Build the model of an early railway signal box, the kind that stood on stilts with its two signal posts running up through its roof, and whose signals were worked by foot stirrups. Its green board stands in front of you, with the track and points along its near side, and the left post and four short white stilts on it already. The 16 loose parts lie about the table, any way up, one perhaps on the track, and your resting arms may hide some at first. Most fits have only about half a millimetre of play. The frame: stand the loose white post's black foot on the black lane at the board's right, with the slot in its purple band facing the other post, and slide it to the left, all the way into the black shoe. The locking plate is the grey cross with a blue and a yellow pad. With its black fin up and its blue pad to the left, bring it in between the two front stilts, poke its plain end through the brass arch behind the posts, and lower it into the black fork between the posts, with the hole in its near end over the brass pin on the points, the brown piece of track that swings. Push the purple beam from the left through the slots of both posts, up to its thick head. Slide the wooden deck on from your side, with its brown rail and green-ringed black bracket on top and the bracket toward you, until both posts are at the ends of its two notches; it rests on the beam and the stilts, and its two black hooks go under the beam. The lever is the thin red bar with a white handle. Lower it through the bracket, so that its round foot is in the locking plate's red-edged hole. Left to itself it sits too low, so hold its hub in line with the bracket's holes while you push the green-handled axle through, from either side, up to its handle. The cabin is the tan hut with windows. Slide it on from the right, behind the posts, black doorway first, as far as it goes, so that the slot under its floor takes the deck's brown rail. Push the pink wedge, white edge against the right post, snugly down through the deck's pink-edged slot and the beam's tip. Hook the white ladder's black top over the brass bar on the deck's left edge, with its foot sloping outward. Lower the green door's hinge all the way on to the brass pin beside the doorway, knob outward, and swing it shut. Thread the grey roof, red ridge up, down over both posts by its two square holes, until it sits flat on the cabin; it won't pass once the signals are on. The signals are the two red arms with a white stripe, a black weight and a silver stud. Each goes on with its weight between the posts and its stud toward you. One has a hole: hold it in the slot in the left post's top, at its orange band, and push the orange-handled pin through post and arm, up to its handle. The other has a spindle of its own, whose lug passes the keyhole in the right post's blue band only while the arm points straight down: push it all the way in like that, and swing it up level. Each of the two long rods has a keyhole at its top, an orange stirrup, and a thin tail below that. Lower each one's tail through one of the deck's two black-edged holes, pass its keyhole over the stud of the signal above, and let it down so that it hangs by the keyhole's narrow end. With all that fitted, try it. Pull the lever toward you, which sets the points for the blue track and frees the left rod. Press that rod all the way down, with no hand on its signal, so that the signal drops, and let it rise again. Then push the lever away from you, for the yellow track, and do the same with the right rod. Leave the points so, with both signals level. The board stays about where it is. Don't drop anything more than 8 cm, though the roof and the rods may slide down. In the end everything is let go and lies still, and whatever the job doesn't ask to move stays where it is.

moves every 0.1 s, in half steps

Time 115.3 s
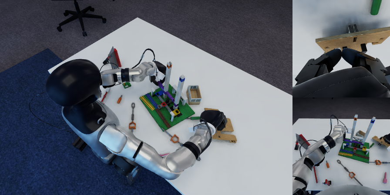C553 R573679346551586505513486598000e518644295 L516680413497598481587512548015e454650393

R463498504520516541500
R466498506520518541500
R468498507520518541500
R470498508520520541500
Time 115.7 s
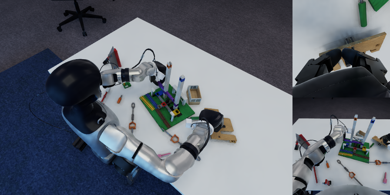C553 R567680348530595512528480594000e517644293 L516680413497598481587512548015e454650393

R471500510519520540500
R472502513516520541500
R470504517514522540500
R468506520513522542500
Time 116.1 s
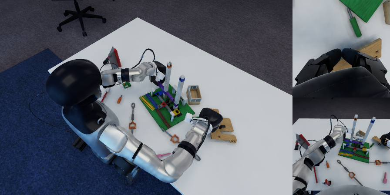C553 R561680350509598518545480587000e517645293 L516680413497598481587512548015e454650393

R470506521512522541500
R472506522511520543500
R472502526509520542500
R472502526509520542500
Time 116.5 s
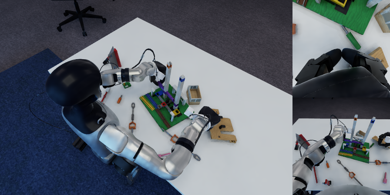C553 R556682355487596525560488579000e518647296 L516680413497598481587512548015e454650393

R470504526507520541500
R470506526504520542500
R470504526504520542500
R471506524502520543500
